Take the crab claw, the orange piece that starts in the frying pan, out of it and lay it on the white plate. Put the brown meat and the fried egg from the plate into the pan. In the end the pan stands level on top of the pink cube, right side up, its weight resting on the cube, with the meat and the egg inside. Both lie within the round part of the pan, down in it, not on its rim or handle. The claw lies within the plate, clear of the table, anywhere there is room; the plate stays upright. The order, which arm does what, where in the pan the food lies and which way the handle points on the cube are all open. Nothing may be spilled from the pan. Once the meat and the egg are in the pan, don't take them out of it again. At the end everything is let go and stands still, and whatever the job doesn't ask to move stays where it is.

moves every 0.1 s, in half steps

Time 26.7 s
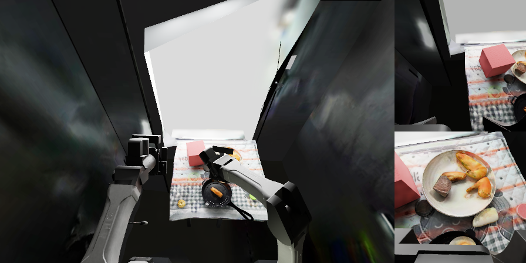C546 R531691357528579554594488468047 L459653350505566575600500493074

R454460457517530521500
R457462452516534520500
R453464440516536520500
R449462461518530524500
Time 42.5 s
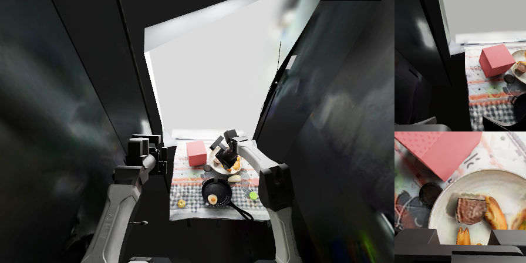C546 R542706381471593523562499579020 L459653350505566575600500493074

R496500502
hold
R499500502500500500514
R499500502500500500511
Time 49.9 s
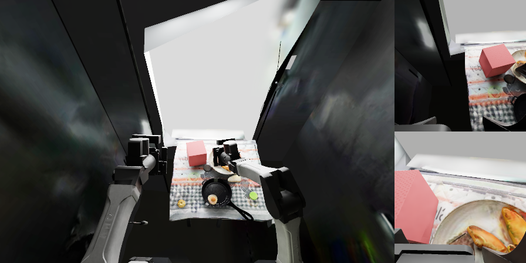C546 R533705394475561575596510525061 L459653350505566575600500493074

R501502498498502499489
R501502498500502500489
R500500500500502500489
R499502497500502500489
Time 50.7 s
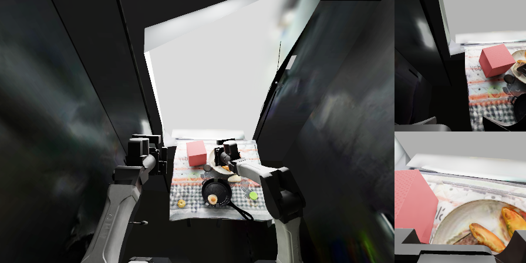C546 R533705394475561575596509525045 L459653350505566575600500493074

R501502498500500500495
R501502498500500500505
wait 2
R501486498502500501500
R501470498505500503500
R499444497
R499420497505500503500
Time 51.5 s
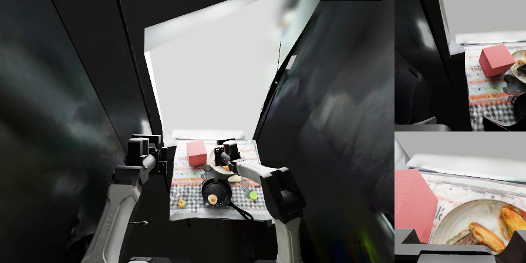C546 R533705394475561575597509524045 L459653350505566575600500493074

R498390492508498503500
R496364492511496505500
R491364484516482506500
R490378472517466507500
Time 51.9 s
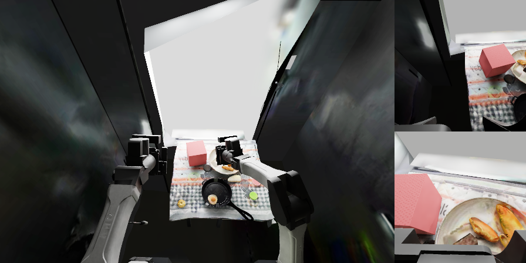C546 R534695390474564573596509527045 L459653350505566575600500493074

R489412447514452504500
R497452421506444502500
R499482403501440498500
R497490400501438498500
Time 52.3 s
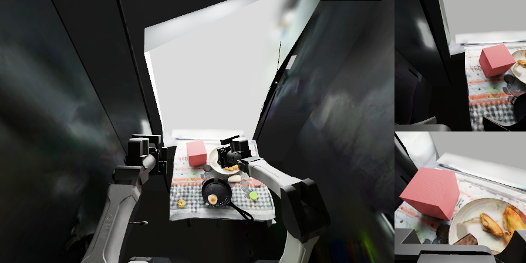C546 R534689381459562567589510545045 L459653350505566575600500493074

R493482399504436501500
R492472404506436502500
R494468405508436503500
R493468406509436504500
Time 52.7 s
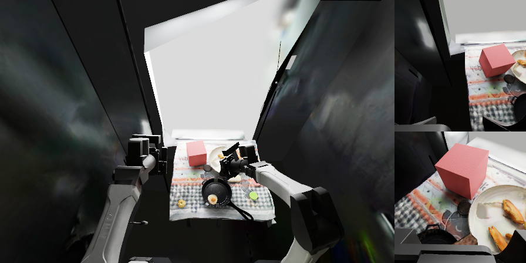C546 R534691364441565548571512570045 L459653350505566575600500493074

R494474405509436504500
R494476405511436505500
R495486417513440506500
R495496432513444506500
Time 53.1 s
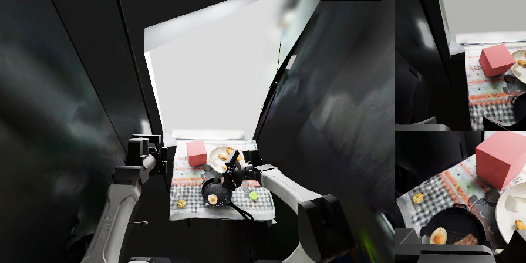C546 R534691350430565528548514586045 L459653350505566575600500493074

R494516455513460506500
R494528472513476506500
R498534482508486506500
R500524486505492503500
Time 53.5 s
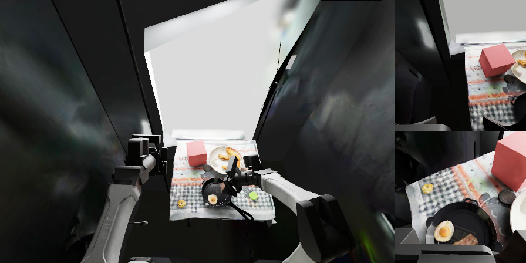C546 R533695347426563523538511592045 L459653350505566575600500493074

R501524488502494504500
R501526488
R501530488
R502526487
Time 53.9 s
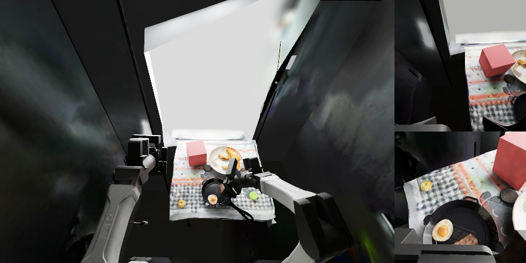C546 R533699346425562524537509592045 L459653350505566575600500493074

R502522489
R501520491
R501522491
R502524489
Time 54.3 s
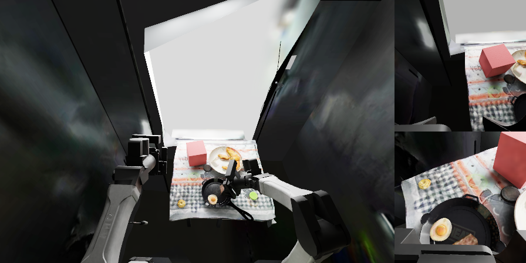C546 R533702347425562524537509592045 L459653350505566575600500493074

R502520487
R502514489
R502508489
R501506491
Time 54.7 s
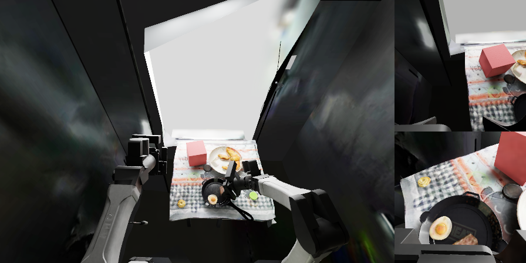C546 R533703346425562523537510592045 L459653350505566575600500493074

R501504491
R501504491
R500504493
R501502496
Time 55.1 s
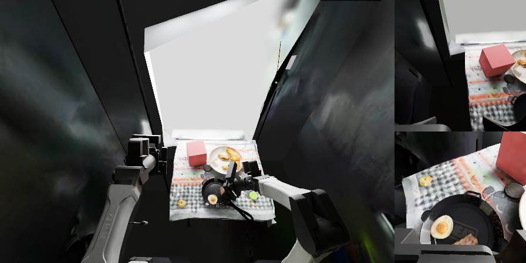C546 R533704345425562522536510593045 L459653350505566575600500493074

hold
hold
hold
hold
R500500500498500499514
